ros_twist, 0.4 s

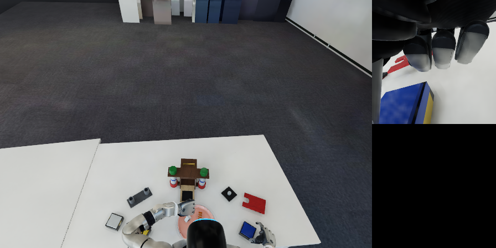R 145 -308 47, 28 42 -86, -83 56 0, 72, tips -22 -51 126, -21 -144 122, -1 -82 78, 13 -84 73, 29 -89 66. L 266 27 62, 32 0 -95, -5 -100 -1, 25, tips 21 71 133, 19 108 131, 20 80 82, 32 83 75, 44 86 63. Camera -127 66 1125, 68 -3 -73, -1 -100 3

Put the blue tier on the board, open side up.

right_twist: {linear: {x: 0.006, y: 0.009, z: -0.067}, angular: {x: 0.00, y: 0.00, z: 0.00}}
right_gripper: {position: 0.076}
right_thumb: {thumb_x: 0.000, thumb_y: 0.000, thumb_z: 0.000}
right_index: {index_x: 0.000, index_y: 0.000, index_z: 0.000}
right_middle: {middle_x: 0.000, middle_y: 0.000, middle_z: 0.000}
right_ring: {ring_x: 0.000, ring_y: 0.000, ring_z: 0.000}
right_little: {little_x: 0.000, little_y: 0.000, little_z: 0.000}
left_twist: {linear: {x: 0.000, y: 0.000, z: 0.000}, angular: {x: 0.00, y: 0.00, z: 0.00}}
left_gripper: {position: 0.029}
left_thumb: {thumb_x: 0.000, thumb_y: 0.000, thumb_z: 0.000}
left_index: {index_x: 0.000, index_y: 0.000, index_z: 0.000}
left_middle: {middle_x: 0.000, middle_y: 0.000, middle_z: 0.000}
left_ring: {ring_x: 0.000, ring_y: 0.000, ring_z: 0.000}
left_little: {little_x: 0.000, little_y: 0.000, little_z: 0.000}
